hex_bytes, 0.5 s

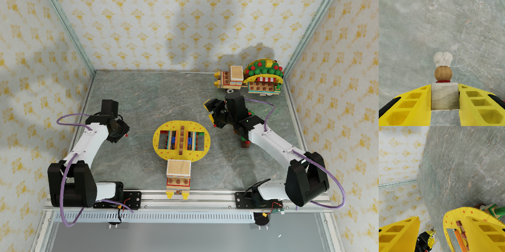R 91 760 507, -55 57 61, 40 82 -40, 53. L -306 850 440, -4 94 33, 69 -21 69, 27. Camera 954, 1 87 49, 100 -1 0

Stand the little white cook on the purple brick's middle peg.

6C371E8DAA3A8A29EA6F07C49DB7CB579854BA8FFF
